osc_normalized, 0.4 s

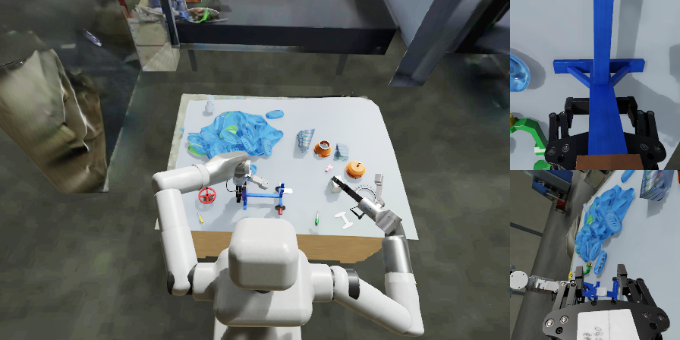R 438 -321 236, 78 60 -19, 18 -51 -84, 40. L 451 106 57, 0 4 -100, -100 2 0, 64. Camera -122 19 1243, 51 1 -86, 3 -100 1

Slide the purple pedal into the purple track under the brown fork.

[0.000, 0.000, 0.000, 0.000, 0.000, 0.000, -0.14, 0.003, -0.003, 0.001, -0.008, 0.003, 0.002, -1.00]
